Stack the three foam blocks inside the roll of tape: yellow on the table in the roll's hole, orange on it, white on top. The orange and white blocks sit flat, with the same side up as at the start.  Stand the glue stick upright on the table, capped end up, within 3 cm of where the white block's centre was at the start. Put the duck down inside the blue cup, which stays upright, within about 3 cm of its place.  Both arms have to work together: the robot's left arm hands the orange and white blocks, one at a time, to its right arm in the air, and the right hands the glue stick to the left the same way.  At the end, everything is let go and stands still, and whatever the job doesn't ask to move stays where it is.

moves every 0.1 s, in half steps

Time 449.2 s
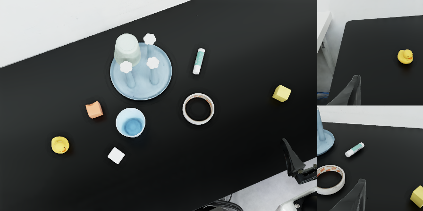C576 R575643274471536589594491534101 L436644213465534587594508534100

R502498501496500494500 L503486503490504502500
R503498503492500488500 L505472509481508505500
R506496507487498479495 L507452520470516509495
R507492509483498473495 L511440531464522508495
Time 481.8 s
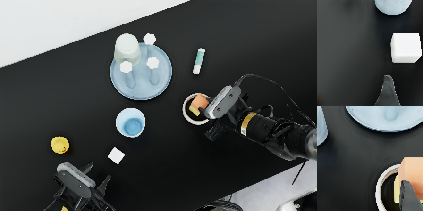C576 R527673296446570547565499576025 L459681254540571558581501442048

R498494504 L504498500
R498496504
R498496504
R498494504
R498494504
R498508504 L509510508
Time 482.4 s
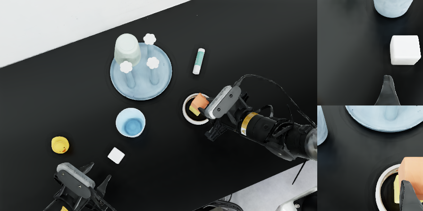C576 R527673296446570547565499576025 L460680254541570558581500442048

R498520504 L515520520
R498530504 L520528528
R498530504502498501500 L521524537
R499526506 L518520538506498501500
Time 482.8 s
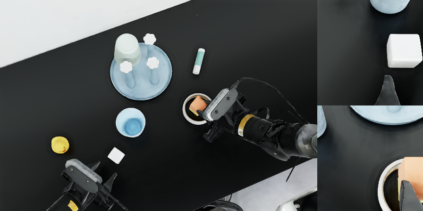C576 R526679295446571546565499576025 L463686256542571556581498442048

R499516506 L512512533506498501500
R499504506 L509508530506498502500
R501498507 L508506527
R501496507 L509508525
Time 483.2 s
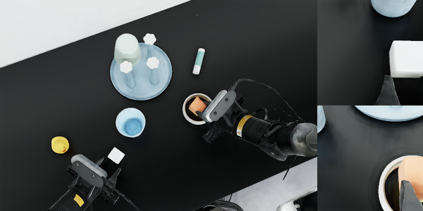C576 R526680295446570546564499577025 L465688258542571557582499442048

R501496507 L507508525
R501496507 L507508525
R501496507 L507506525
R501496507 L506504522
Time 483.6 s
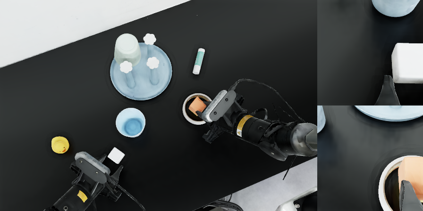C576 R526680295446570546564499577025 L466691260541571557582499442048

R501496507 L505498519
R500496504 L502496516
L503494514
L501494513
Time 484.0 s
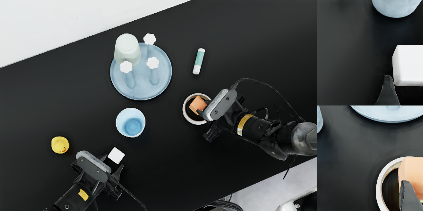C576 R527680296446570547565499576025 L466691261541571557582499442048

L501494513
L501494513
L501494513
L501494513
L500494511
L499496506
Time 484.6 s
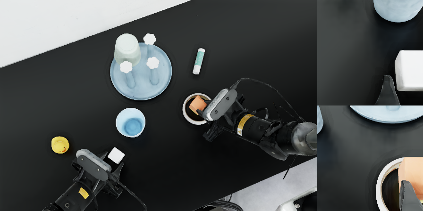C576 R527680296446570547565499576025 L466691262541570558582500442048

hold
hold
hold
R500500500500500500525 L501498503502500501495
R500500500500500500525 L502498501502500501495
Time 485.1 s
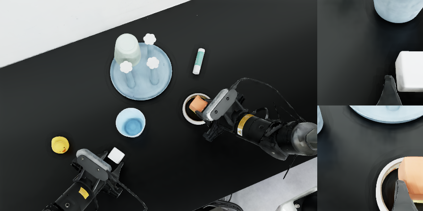C576 R527680296446570547565499576041 L466691262541570558582501442045

R500500500500500500515 L500500500500500500492
L500500500501500498492
L500500500501500498492
L500500500500500500492
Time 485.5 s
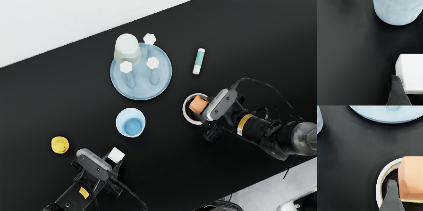C576 R527680296446570547565499576049 L466690263541570559582501442034

L499502497500500500492
L499502497500500500492
L499502497498500499492
L499502497498500499492
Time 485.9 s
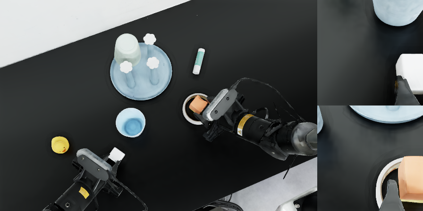C576 R527680296446570547565499576049 L466690263541569559581501442025

L499502497498500499492
L499502497498500499495
L499502497498500499495
R505482493 L495482491498500499506
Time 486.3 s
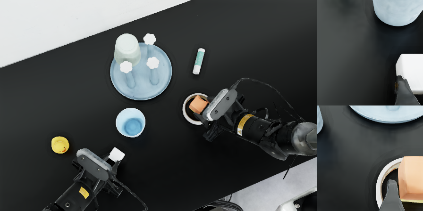C576 R526680296446570547565499576049 L466690263541569559581501442025

R512462488 L491462485
R517456486502496490500 L482452490501502513500
R520462485505492478500 L474456495501502529500
R513482486504488465500 L475474502501502542500
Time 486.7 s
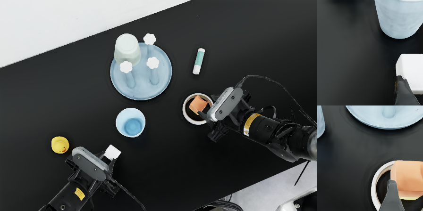C576 R529673295449571548563493578049 L464682264537570561580510441025

R504494486507482459500 L482486507501504548500
R490500483501478461500 L489492510498506549500
R482502477496474463500 L495492511499506548500
R474502465490470467500 L504492506494506543500
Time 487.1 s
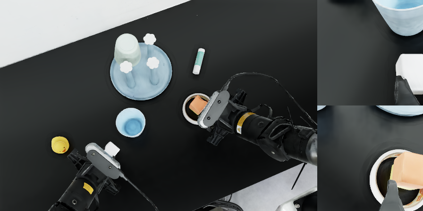C576 R528673293459580543549480585049 L464680266520577560572530437025

R469500456487466470500 L512494498490508539500
R470498448483464473500 L522496484479510533500
R470494443483462473500 L531496470469512526500
R471490440480462481500 L538496453461514520500
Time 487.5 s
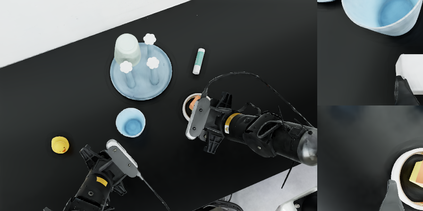C576 R524673286465589529528480594049 L468679264510586551561536429025

R472486438478464486500 L541496441456516516500
R472480438475464493500 L539492440459516504500
R470474439472464499500 L536490446462512492500
R467464440471464507500 L537482455467512481500
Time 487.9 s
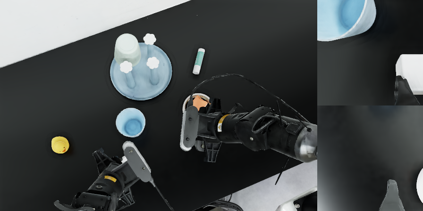C576 R519670278465593511509492599049 L475678257511594532554521418025

R467458440470462513500 L538476462471510472500
R466450446472464520500 L541466470476510464500
R465442450473464523500 L543458477481510457500
R463434454476464526500 L547444487490514452500
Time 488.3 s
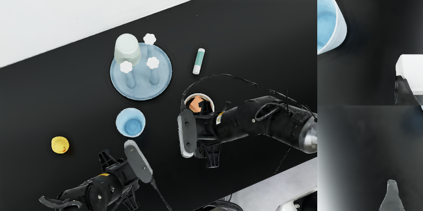C576 R514664271456590491490505599049 L481673254530593520552502415025

R464428456478464530500 L550432495495514450500
R465422461480466535500 L553422503502516451500
R463420464484468537500 L553416510508516451500
R464416467487468540500 L548410514514516452500
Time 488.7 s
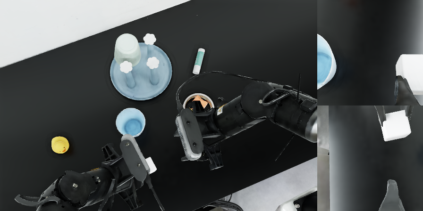C576 R509654266445580475471510595049 L488663256554582519545492411025

R467412471489468541500 L545406517518516453500
R477434477492478529500 L531430509512512466500
R486458481495488517500 L518458499507508479500
R493478486496494509500 L509478493502506490500
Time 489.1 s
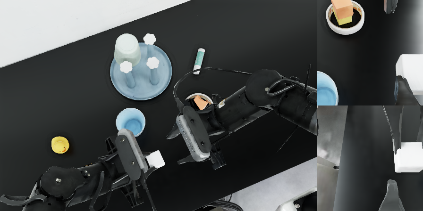C576 R506646265438571467461508592049 L493654259566572522540492409025

R496484489496496505500 L506486492501504494500
R498486488496496505500 L504488491498504495500
R498486488496496505500 L504488491498504495500
R498486488496496505500 L504488491498502495500
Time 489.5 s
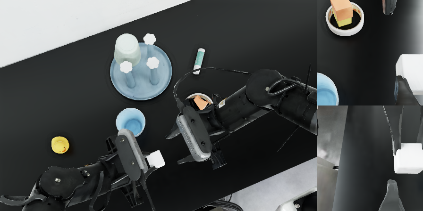C576 R506646265438571467460508591049 L493654259567571522539492408025

R498486488494498504500 L504490491
R497486488494498504500 L504490491
R497486488495498502500 L504490491
R498488488495498502500 L504490491
R498488488495498502500 L504490491
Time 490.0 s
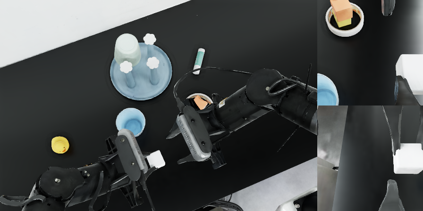C576 R506646265438571467460508592049 L493654259567571522539492408025

R498486488497496503500 L503492493
R498488488495496502500 L502496494
R498488488495496502500 L502498496
R498488488495498502500
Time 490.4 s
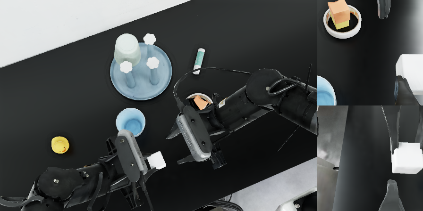C576 R506646265438571467460508591049 L493653258568570521538491408025

R498488488495498502500
R498488488495498502500
R489496484494498504500
R482504481494498504500
R475514476494498504500
R474520476493498501500
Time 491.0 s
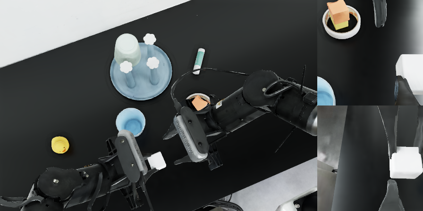C576 R504647264436570467461508592049 L493653258568570521538491408025

R476522474493498501500
R484514478493498501500
R485512478495498502500
R485512478
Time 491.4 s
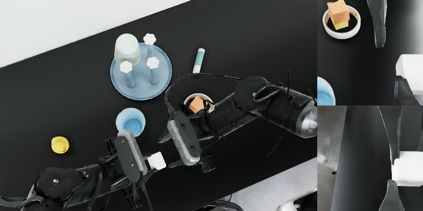C576 R501649263436569467461508592049 L493653258568570521538491408025

R485512478
R485512478
R487512479494498499500
R488510482494498499500
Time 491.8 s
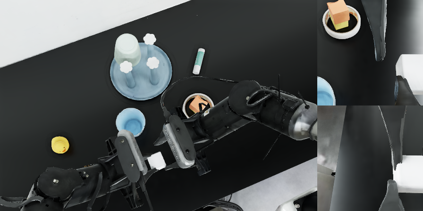C576 R499652261436569467461508592049 L493653258568570521538491408025

R492504483
R496500485
R496498485
R496498485
R496498485
R497498486
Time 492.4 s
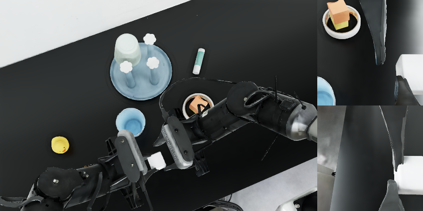C576 R499652261436569466461509592049 L493653258568570521538491408025

R497498486
R498498488
R498500488
R498500488
R498500488
R498500488
R498498488
R498498488
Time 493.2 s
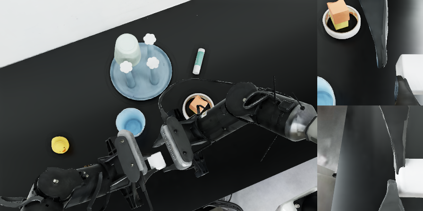C576 R498652261436569466461509592049 L493653258568570521538491408025

R499498491
R501498492
R501498494
R501500494
R501500494
R501498494
R501498494
R501498494
R501498494
R501498494
R501498494
R502498496
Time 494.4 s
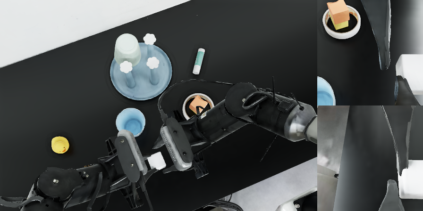C576 R498652260436569465460510591049 L493653258568570521538491408025

hold
hold
hold
R501500498500500500495
R501500498500500500495
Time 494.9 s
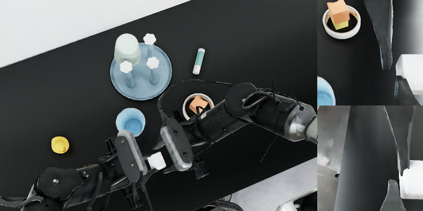C576 R498652260437569464460510591046 L493653258568570521538491408025

R500500500500500500492
R500500500500500500492
R500500500500500500492
R500500500500500500492
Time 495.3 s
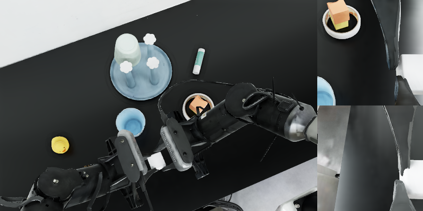C576 R498652260437569464460510591035 L493653258568570521538491408025

R500500500500500500492
R500500500500500500492
R500500500502500501492
R500500500502500501492
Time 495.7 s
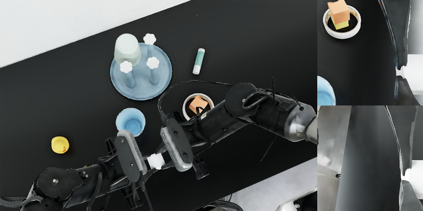C576 R498652259437568464460511591026 L493653258568570521538491408025

R499500502502500501492
R499500502502500501495
R499500502502500501495
R499500502502500501506
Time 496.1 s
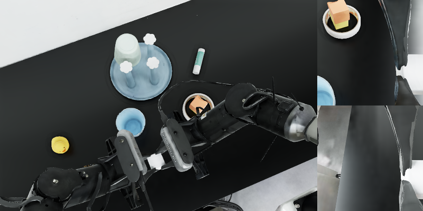C576 R498652259437568464460511591025 L493653258568570521538490408025

hold
hold
hold
L500500500500500500524
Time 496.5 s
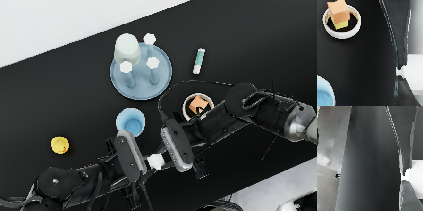C576 R498652259436568464460510591025 L493653258568570521538490408030

L500500500500500500524
L500500500500500500514
hold
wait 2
R516492509500502496500 L486486496
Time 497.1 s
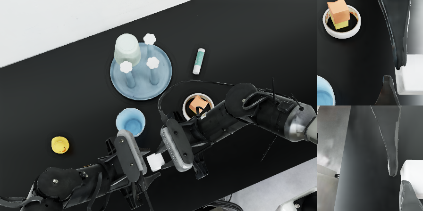C576 R498652259436568464460510591025 L493653258568570521538490408048

R530484517501504494500 L473472493
R543500521503512482500 L449472491494494504500
R551520524506518470500 L434480491490488509500
R550542526509524465500 L430500500484480513500
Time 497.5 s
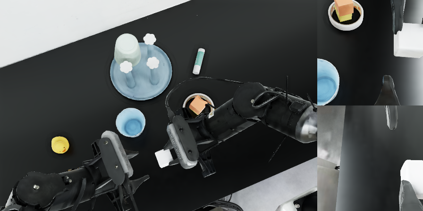C576 R504653262441575469466512593025 L486649256566572522543488410048

R545550532514528462500 L434516506482476516500
R541548537519532467500 L439530511479472517500
R538542538522532470500 L439536515481470518500
R535534546526534476500 L436538522483466519500
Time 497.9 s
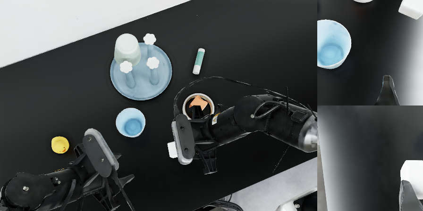C576 R511661267453587485485508598026 L477653256558579521556481419048

R532530551528536480500 L435542524483466519500
R526520555530534485500 L432542525486464518500
R523514558531534489500 L432540525486464518500
R520508559531532494500 L431538525488464519500
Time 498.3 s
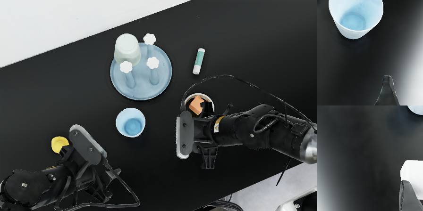C576 R515665274461592506504495600026 L468659257547585523571479433048

R520504559529532497500 L429538524489464519500
R519498558527530503500 L429536524491462520500
R515494556525530508500 L426534525492462518500
R513492560522530516500 L426532525495462517500
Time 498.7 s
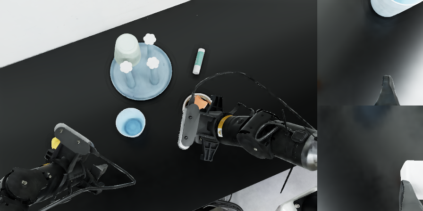C576 R519667282463590525520482596026 L459664259535591524584481449048

R516490564519534521500 L425532527495462517500
R520490565517534527500 L425528527497460518500
R523488567513536530500 L423526528498460519500
R524488560512534533500 L423524528501460518496
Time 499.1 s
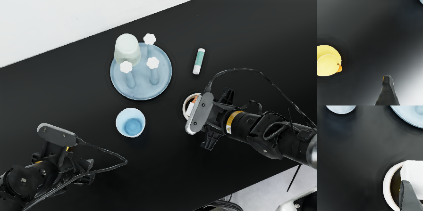C576 R522667291459583538541479589026 L449668260522594526594487468048

R525490554511534535500 L422522530504462517500
R515492535506524527500 L443514526505474513500
R509492524503516523500 L448512525506476511500
R506494516499512522500 L450510524506476511500
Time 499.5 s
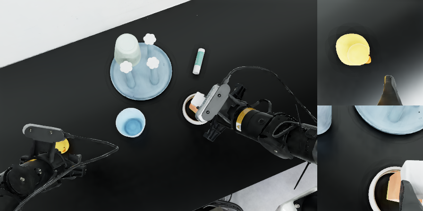C576 R525666296454575547555484582026 L441671262513595528598492484045

R506498511498510521500 L448510524506476511500
R503498508497506516500 L460506522507482509500
R500498504496504514500 L465504522508486508500
R499498502496504514500 L466502523508488508500
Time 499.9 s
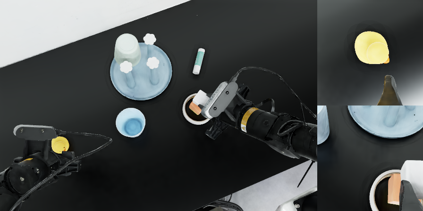C576 R526666296450572547560490579026 L437672263507595530600495494045

R499498502497504512500 L466504523508488508500
R499498502495502511500 L467502521508488508500
R501498503495502511500 L469502521508488508500
R502500501495502511500 L469502521508488508500
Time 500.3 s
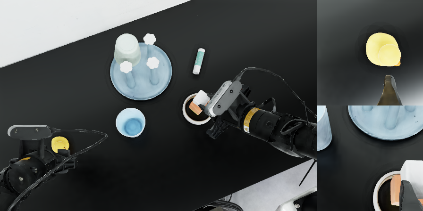C576 R526666296447571546562496578026 L434673264503595532600496500045

R500500500496502509500 L472502520506490507500
R499500502499500508500 L477500518506494507500
L481498518507498505500
L484498517507498505500
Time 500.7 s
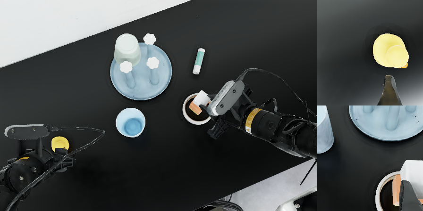C576 R526666296445570546563499578026 L432674264501595532600498503045

L487498516505500504500
L489498515505500504500
L489498515505500504500
L489498515505500504500
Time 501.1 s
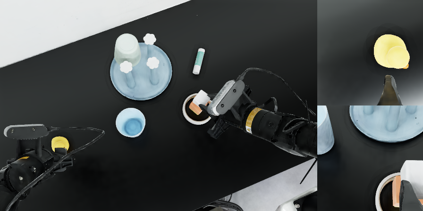C576 R526666296444569546563499578026 L432674265501595532600498503045

L489498515505500504500
L489498515505500504500
L489498515505500504500
L490498513
